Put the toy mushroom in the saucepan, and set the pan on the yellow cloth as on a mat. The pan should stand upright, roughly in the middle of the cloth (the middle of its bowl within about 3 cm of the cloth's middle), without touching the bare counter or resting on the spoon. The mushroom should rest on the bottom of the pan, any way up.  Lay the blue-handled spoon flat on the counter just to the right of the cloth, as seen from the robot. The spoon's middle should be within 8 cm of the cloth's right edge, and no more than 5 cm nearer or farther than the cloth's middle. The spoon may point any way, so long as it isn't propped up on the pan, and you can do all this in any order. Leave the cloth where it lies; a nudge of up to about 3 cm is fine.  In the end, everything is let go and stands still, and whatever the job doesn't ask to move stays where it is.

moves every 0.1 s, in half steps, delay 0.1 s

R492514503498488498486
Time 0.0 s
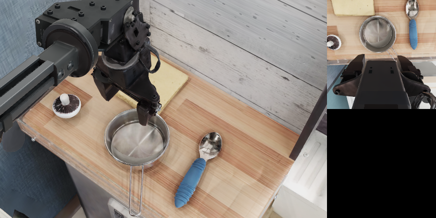C556 R488618331503600503422501562056

R482526504496478499486
R477538505494468497492
R473544506491464495500
R472544504491462493500
R472546504491460493500
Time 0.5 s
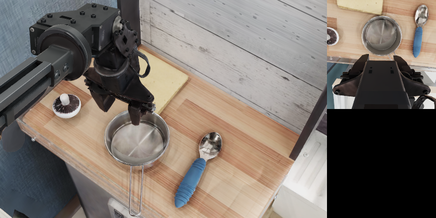C556 R485625333507600501410506544042

R471546506491460493500
R471544506493462493500
R480528501495476495500
R484524498495478497500
R484526502495476497500
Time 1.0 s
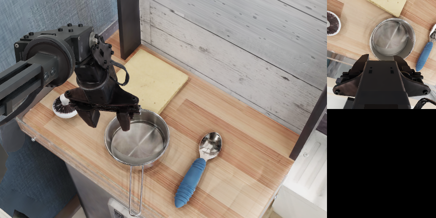C556 R481634335513599500402513518042

R482528500495478495500
R486518500497486496500
R490514499498488498500
R490514501498488498500
R490516499498488498500
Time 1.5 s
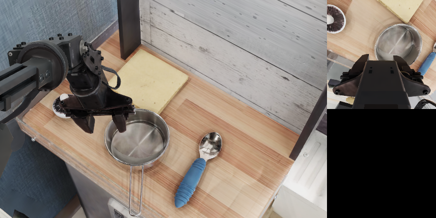C556 R479639336516599501401516505042

R490514497498488498500
R492510497498492498500
R498502498498498498500
R500494502500502500500
R500496500
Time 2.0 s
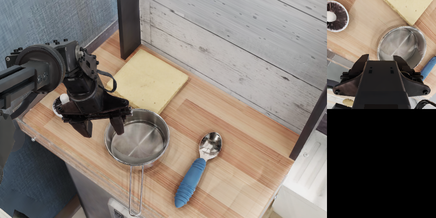C556 R478641336518598501402518499042

hold
R498498498
hold
R496498499
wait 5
R503514494
R507530493500504500500
R505534495
R505534493
R504526497
R503522495
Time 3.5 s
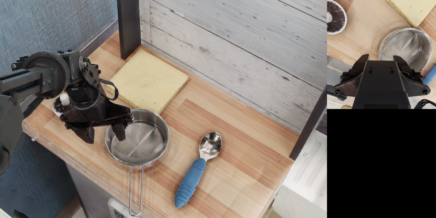C556 R478646336517598501402517499042

R502520498
R502518498
R502516498
R502514498
R500506500500498500460
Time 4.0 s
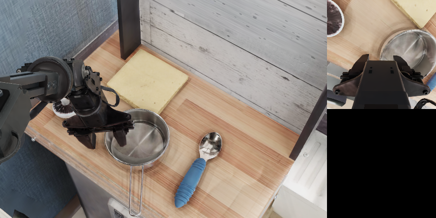C556 R478650336517598501402517499042

R498498502500496500460
R500498502500498500472
R500500500500500498492
R501482504
R501462506502498500500
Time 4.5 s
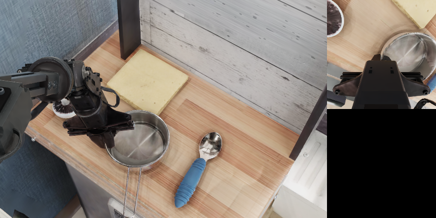C556 R478650336518598500402518498004

R503456504
R501452508
R501474504
R498496500502500500496
hold
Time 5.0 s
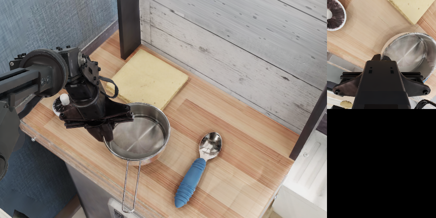C556 R478644336518598499402518498004

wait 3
R500496526500502500496
R499492551498504500496
R502492570
R500496573498504500496
R499498555
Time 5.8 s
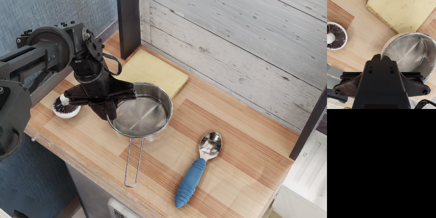C556 R479642346519598500402519500004

R502502556500504500496
R501502564500506502496
R501506568
R500510559498504500496
R498510533
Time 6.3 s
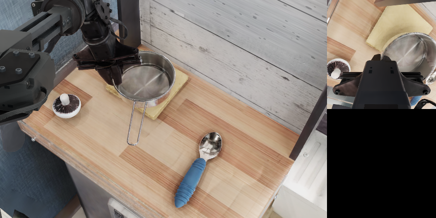C556 R481641361518598499402518503004

R496516529
R498516529
R499512522500502500496
R495518511
R497520506502500500496
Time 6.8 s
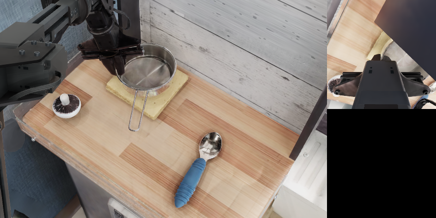C556 R481645367518598498402518505004

R497520506
R497514506
R496512503
R496516499
R496512499
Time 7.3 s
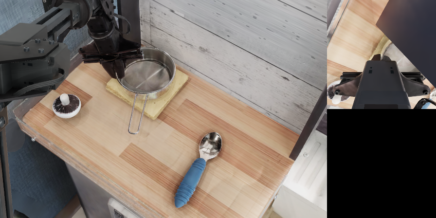C556 R481648368518598499402518505004

R500504500500500500526
R504498499500502500526
R504498499500500500518
hold
hold
